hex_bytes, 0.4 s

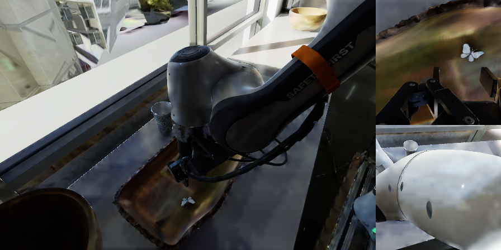R -1 473 325, 0 100 -2, -82 -1 -57, 57. Camera 574, -3 66 75, 100 4 0

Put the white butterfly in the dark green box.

8588988437F77EB7E0593
